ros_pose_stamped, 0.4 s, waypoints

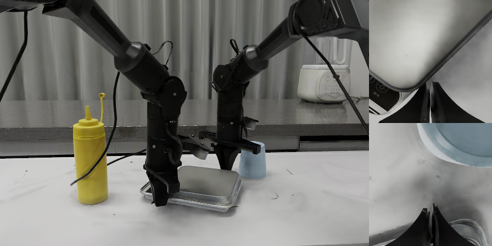R 376 -109 32, 5 2 -100, -67 -75 -5, 0. L 247 48 22, 11 5 -99, -94 -31 -12, 0. Camera -285 19 291, 98 -4 -21, -4 -100 0
right_pose: {position: {x: 0.3756, y: -0.1092, z: 0.0322}, orientation: {x: -0.934, y: 0.356, z: -0.019, w: 0.018}}
right_gripper: {position: 0.0000}
left_pose: {position: {x: 0.2471, y: 0.0482, z: 0.0215}, orientation: {x: -0.808, y: 0.586, z: -0.028, w: 0.053}}
left_gripper: {position: 0.0000}

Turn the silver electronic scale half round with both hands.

right_pose: {position: {x: 0.3633, y: -0.1187, z: 0.0202}, orientation: {x: -0.925, y: 0.379, z: 0.002, w: -0.007}}
left_pose: {position: {x: 0.2569, y: 0.0438, z: 0.0235}, orientation: {x: -0.795, y: 0.602, z: -0.059, w: 0.042}}
